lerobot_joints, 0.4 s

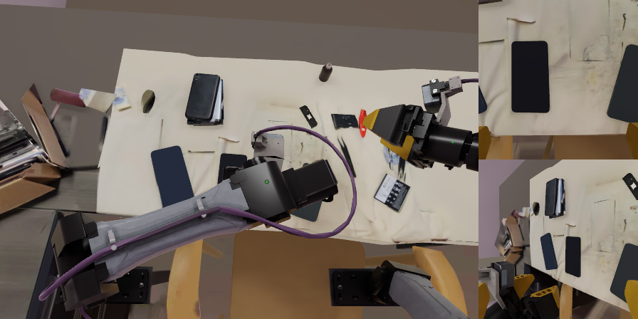R joints -13 69 70 -65 -51 14, 272 -241 275, 45 70 -56, -1 -62 -79, 92. L joints -69 111 104 -74 -23 -63, 206 -36 170, 41 2 -91, -5 -100 -5, 92. Camera 45 4 823, 30 0 -95, 1 -100 0
{"right_j1.pos": -13.3, "right_j2.pos": 69.3, "right_j3.pos": 70.3, "right_j4.pos": -64.6, "right_j5.pos": -51.4, "right_j6.pos": 13.6, "right_grip.pos": 99, "left_j1.pos": -68.8, "left_j2.pos": 111.4, "left_j3.pos": 103.5, "left_j4.pos": -74.1, "left_j5.pos": -23.1, "left_j6.pos": -63.4, "left_grip.pos": 99}

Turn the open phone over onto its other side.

{"right_j1.pos": -13.3, "right_j2.pos": 69.3, "right_j3.pos": 70.3, "right_j4.pos": -64.6, "right_j5.pos": -51.4, "right_j6.pos": 13.6, "right_grip.pos": 100, "left_j1.pos": -68.0, "left_j2.pos": 107.0, "left_j3.pos": 103.7, "left_j4.pos": -76.7, "left_j5.pos": -24.9, "left_j6.pos": -65.4, "left_grip.pos": 100}
